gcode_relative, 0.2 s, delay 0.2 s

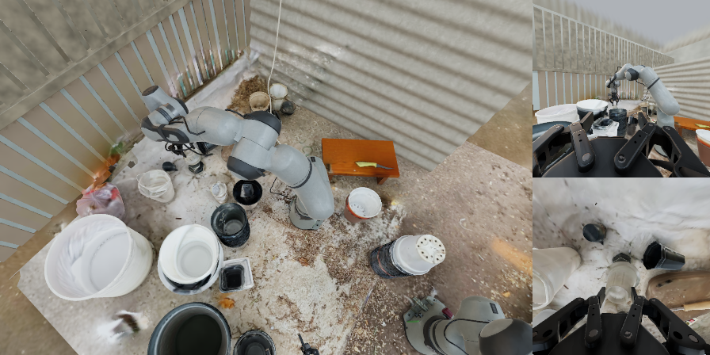R 246 -908 201, -4 19 -98, -97 -23 0, 55. L 435 -70 426, -32 -94 10, -95 32 1, 88. Camera 416 -161 1224, -31 -34 -89, -74 67 0

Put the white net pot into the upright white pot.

T1 G91 G1 X0.7 Y0.1 Z4.7 A0.0 B0.0 C0.0 S14.8
